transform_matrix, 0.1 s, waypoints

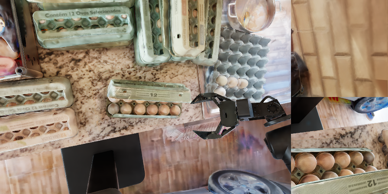R 165 -362 110, -5 73 -68, 95 -19 -27, 95. L 488 322 287, 92 -30 -25, -31 -95 -1, 95. Camera 307 -89 694, -7 -22 -97, -14 -96 23
right matrix: 0.322 0.945 -0.050 0.165 0.658 -0.185 0.730 -0.362 0.681 -0.268 -0.682 0.110; gripper: 0.095
left matrix: 0.239 -0.309 0.921 0.488 -0.090 -0.951 -0.295 0.322 0.967 -0.013 -0.255 0.287; gripper: 0.095

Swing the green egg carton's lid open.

right matrix: 0.321 0.946 -0.049 0.180 0.658 -0.186 0.729 -0.364 0.681 -0.267 -0.682 0.116
